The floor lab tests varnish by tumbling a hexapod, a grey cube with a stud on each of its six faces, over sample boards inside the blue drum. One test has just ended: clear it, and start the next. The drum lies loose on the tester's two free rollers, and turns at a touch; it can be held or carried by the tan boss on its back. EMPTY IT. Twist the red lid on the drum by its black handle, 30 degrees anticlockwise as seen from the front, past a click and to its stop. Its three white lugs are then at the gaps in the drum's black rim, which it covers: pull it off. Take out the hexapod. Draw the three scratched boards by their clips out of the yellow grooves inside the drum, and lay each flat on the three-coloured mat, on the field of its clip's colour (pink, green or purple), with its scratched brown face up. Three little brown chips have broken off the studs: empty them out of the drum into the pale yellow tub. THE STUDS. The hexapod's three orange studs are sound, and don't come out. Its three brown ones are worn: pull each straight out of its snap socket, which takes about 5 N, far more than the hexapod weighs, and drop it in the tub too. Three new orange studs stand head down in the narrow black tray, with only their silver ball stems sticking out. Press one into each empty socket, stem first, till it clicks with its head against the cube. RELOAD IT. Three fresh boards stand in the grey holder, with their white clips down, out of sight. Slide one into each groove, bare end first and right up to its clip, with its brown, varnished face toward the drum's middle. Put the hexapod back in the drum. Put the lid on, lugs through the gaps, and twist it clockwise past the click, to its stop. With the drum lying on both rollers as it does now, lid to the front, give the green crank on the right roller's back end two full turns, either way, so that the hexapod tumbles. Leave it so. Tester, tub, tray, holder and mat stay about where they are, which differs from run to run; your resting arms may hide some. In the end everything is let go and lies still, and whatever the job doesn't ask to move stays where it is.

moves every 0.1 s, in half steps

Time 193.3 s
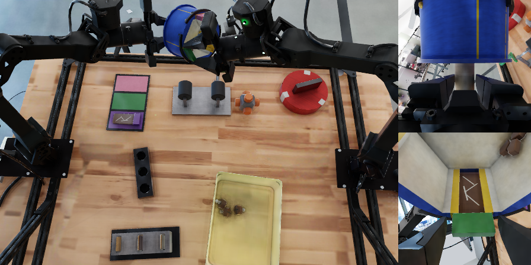C569 R487649359410539517536591479049 L481657388593523529496584446030

R500500500500498502460
R500502500500498502460
R500504500500500500462
R500502500500500498463
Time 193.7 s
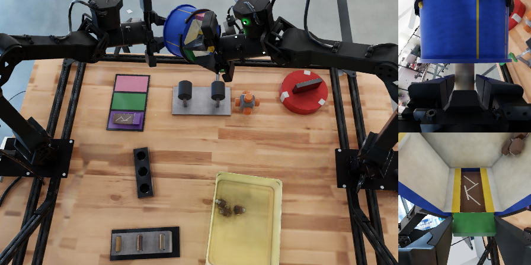C569 R487648359409539516535591479037 L481657388593523529496584446030

R500502500500500498463
hold
R521492480
R539480461
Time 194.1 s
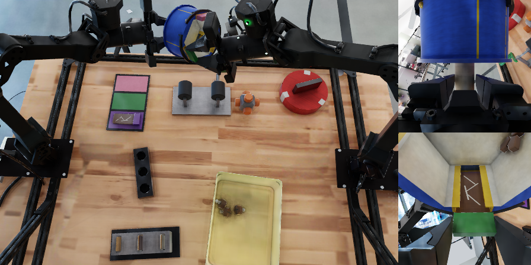C569 R489647357409539516536591479037 L481657388593523528496584446030

R533482466
R534484468
R542478459
R534482468
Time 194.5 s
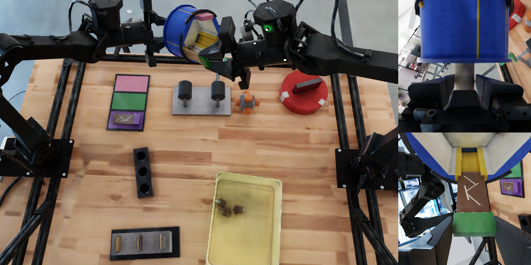C569 R496642349409539516536591480037 L481657388593523528496584446030

R526494471502496498490
R524500467508492497490
R512520467519484494490
R497534475527478491490
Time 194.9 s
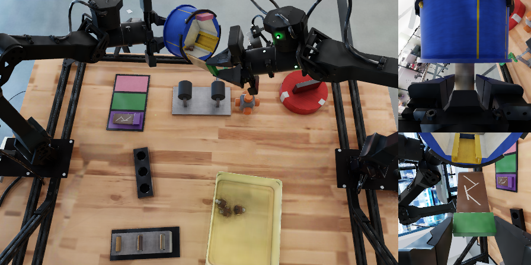C569 R500643344409540512539592491037 L481657388593523529496584446030

R491542479530476490490
R491542479530476490490
R491542479529474492490
R491542479531474494490
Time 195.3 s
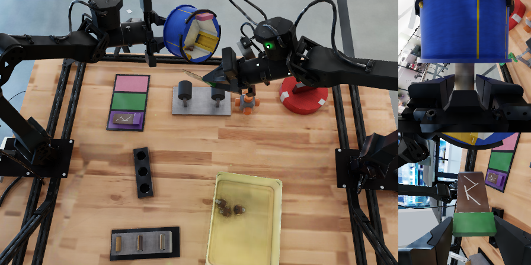C569 R498651339410544504544588517037 L481657388593523529496584446030

R491542479531474494490
R491542479529474494490
R491542479529474494490
R491544479529474494490
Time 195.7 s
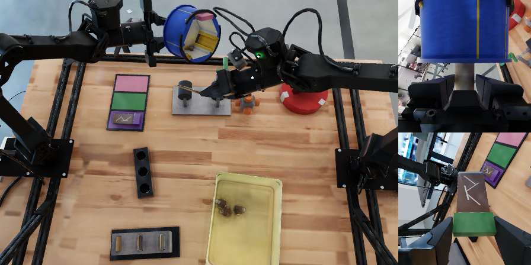C569 R497660335412547496541581542037 L481657388593523529496584446030

R491542479529472496490
R493542477529472498490
R493542479528472500490
R491542479528472500490
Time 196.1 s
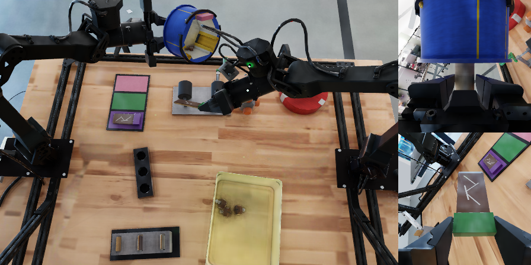C569 R495668331414550488531570564037 L481657388593523529496584446030

R491542479528472500490
R491542479528472500490
R491544479528470500490
R491544479528470502490
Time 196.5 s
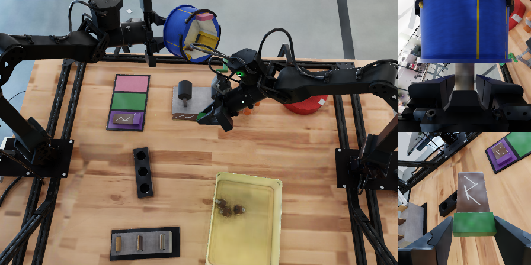C569 R494676326418553479516556581037 L481657388593523529496584446030

R491540479526470503490
R491542477526470503490
R491542479526470505490
R491540479525470507490
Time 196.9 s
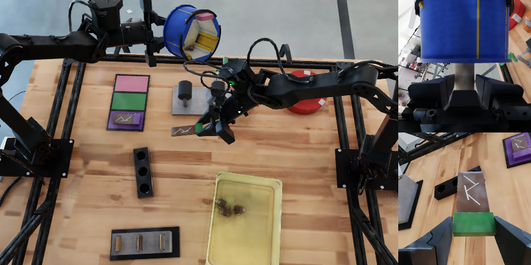C569 R492684322421555471495541591037 L481657388593523529496584446030

R491540479525470507490
R491542479525470507490
R491542479525470507490
R491540479525468509490
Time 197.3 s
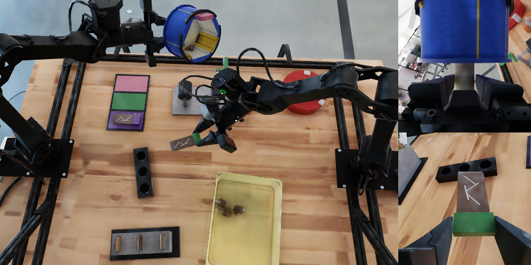C569 R490692318426556463473525593037 L481657388593523529496584446030

R491540479523468511490
R491542477523468511490
R491542479523470511490
R490542481521472511490
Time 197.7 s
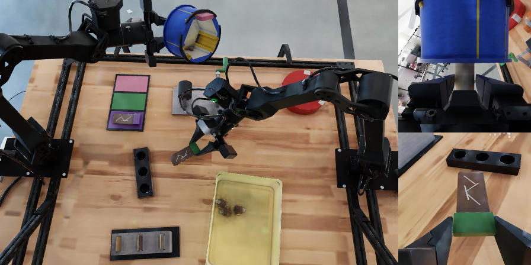C569 R489701313431557456451508587037 L481657388593523529496584446030

R492540485515478508490
R495536491511486505490
R497528494508490503490
R499516496504494501490
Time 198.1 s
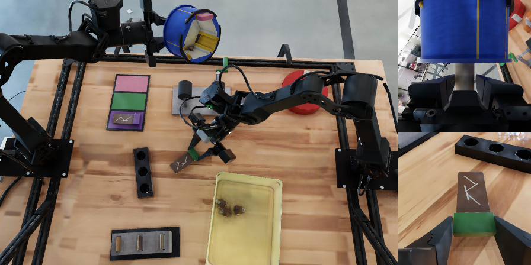C569 R488707311433557453442500582037 L481657388593523529496584446030

R498512500
R500516500
R500516500
R500514500
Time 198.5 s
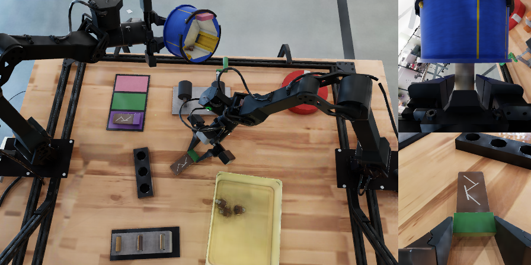C569 R488709311434558452442500581037 L481657388593523529496584446030

R500512500
R500512498
R502512498
R500510500
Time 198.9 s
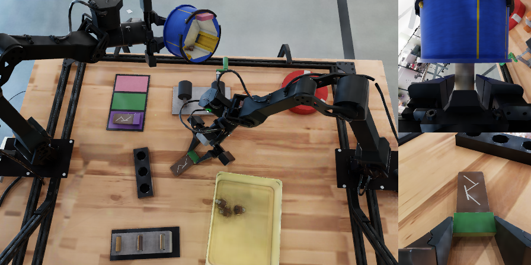C569 R488711311434558452441500581037 L481657388593523529496584446030

R502510500
R502504500
R500500500500500500514
R500502498500500500513
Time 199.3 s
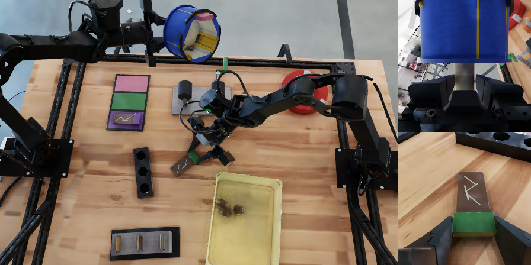C569 R488712311434558452441500581043 L481657388593523529496584446030

R500500500500500500511
hold
hold
hold
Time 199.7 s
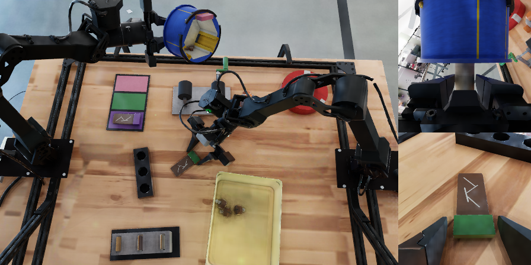C569 R488712311434558452441500581049 L481657388593523529496584446030

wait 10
R514466514506500501500
R531432526510500499500
R526432536525500497500
R514452534535500494500
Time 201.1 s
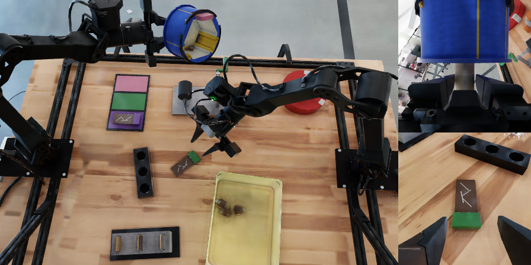C569 R491701316435563458441492580049 L481657388593523529496584446030

R508460535541500495500
R507460537543502495500
R508460535543502495500
R508462535541500495500
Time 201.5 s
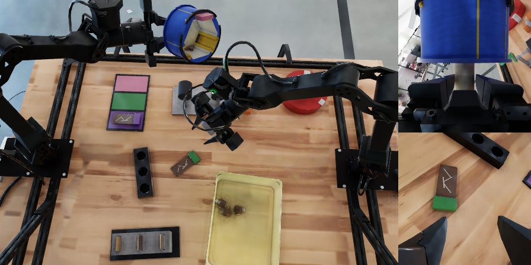C569 R493693324438575478439471574049 L481657388593523529496584446030

R510462535541500495500
R510460535541502495500
R508460535541502495500
R507460537541500495500
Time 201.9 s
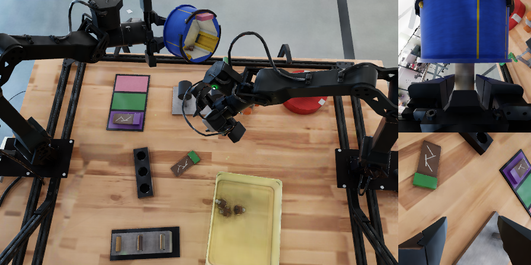C569 R494685331440580499437454563049 L481657388593523529496584446030

R508458535543500495500
R508458535543502495500
R508458535541502495500
R509458537541502495500
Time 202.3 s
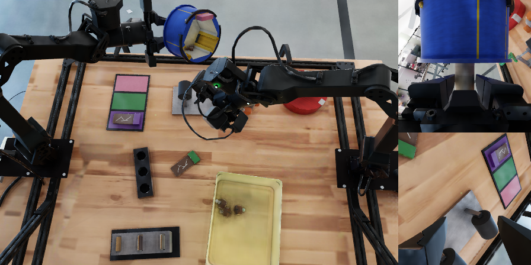C569 R495677338443579522435440546049 L481657388593523529496584446030

R509458537541500495500
R510458535541500495500
R510458535543502495500
R510458535543502495500
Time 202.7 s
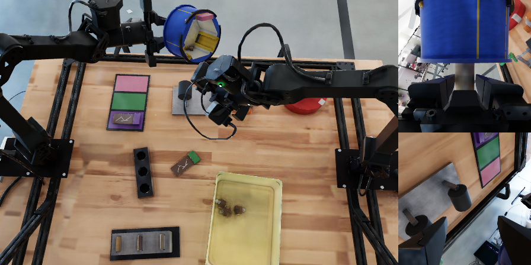C569 R497668345445571544432431527049 L481657388593523529496584446030

R510458535541500495500
R510458534541500495500
R510456534541502495500
R510460534541502493500
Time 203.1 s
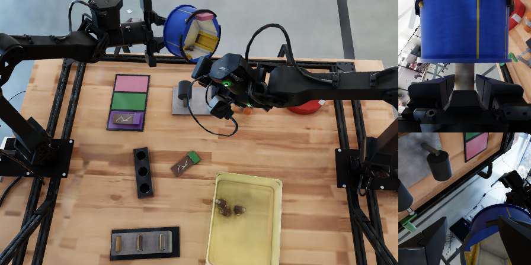C569 R498660352447558562430429506049 L481657388593523529496584446030

R510458535543502493500
R510458534543500495500
R510456534541500495500
R510456534541500495500
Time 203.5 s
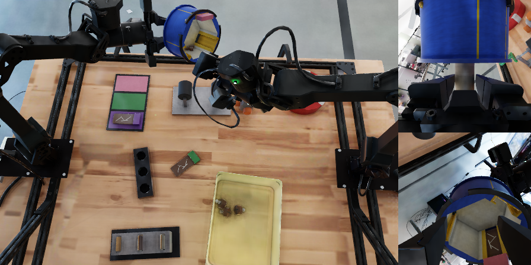C569 R499651359447540575427433484049 L481657388593523529496584446030

R510456534543502495500
R512458534543502495500
R512456534541502495500
R510458532541500493500
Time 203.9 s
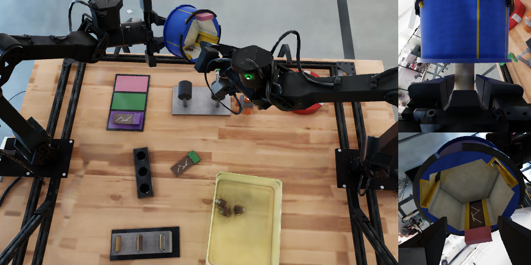C569 R501642366448518583426443466049 L481657388593523529496584446030

R508456529543500493500
R510458530543500495500
R510458532541502495500
R510458532541502495500
